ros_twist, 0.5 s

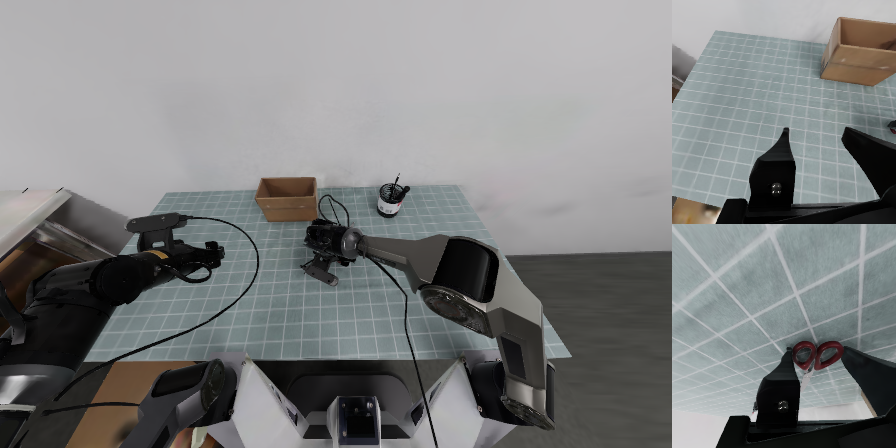R 315 38 15, 31 -14 -94, 43 90 1, 64. L 234 341 176, 60 13 -79, 19 -98 -2, 69. Camera 19 30 564, 61 1 -79, 0 -100 -2

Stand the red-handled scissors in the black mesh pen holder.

right_twist: {linear: {x: 0.020, y: -0.007, z: 0.132}, angular: {x: 0.31, y: 0.04, z: -0.23}}
right_gripper: {position: 0.023}
left_twist: {linear: {x: 0.000, y: 0.000, z: 0.000}, angular: {x: 0.00, y: 0.00, z: 0.00}}
left_gripper: {position: 0.070}
